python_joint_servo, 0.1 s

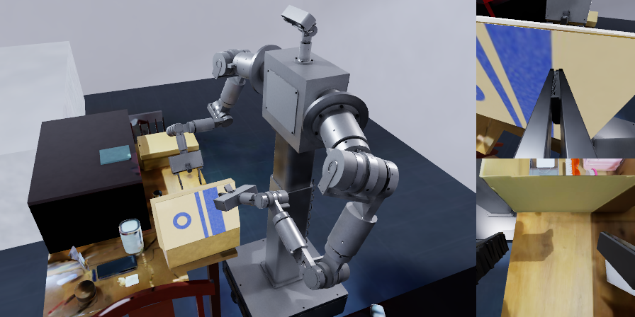R joints 94 -60 -84 -89 56 91 -78, 388 -338 167, -1 56 -83, 100 3 0, 94. L joints 74 78 -22 -105 -4 49 -18, 327 -33 315, 24 -83 -50, -96 -28 0, 0. Torso joints 238. Base. Camera 702 1112 1333, -30 -77 -56, -93 37 0
right.servo_j([1.637, -1.041, -1.469, -1.559, 0.976, 1.588, -1.360])
right.gripper.move(0.094)
left.servo_j([1.285, 1.367, -0.383, -1.831, -0.061, 0.850, -0.309])
left.gripper.move(0.000)
torso.move(0.238)
base.move(0.000, 0.000, 0.000)

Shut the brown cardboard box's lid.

right.gripper.move(0.093)
left.servo_j([1.215, 1.474, -0.349, -1.688, -0.107, 0.873, -0.306])
